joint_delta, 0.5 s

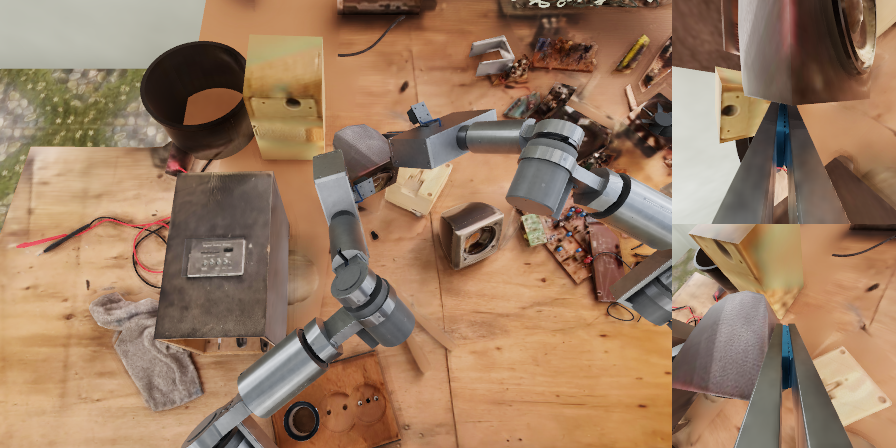R joints 161 -93 31 62 40 -65 -137, 591 -76 194, 60 39 -70, 31 -92 -25, 0. L joints -121 -109 153 -78 25 78 22, 558 34 182, 79 -14 -59, -60 -10 -79, 0. Torso joints 78. Base. Camera 211 123 803, 38 -10 -92, -26 -97 -1

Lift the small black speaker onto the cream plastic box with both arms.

R457498543565394425576500 L483513495509444438552500
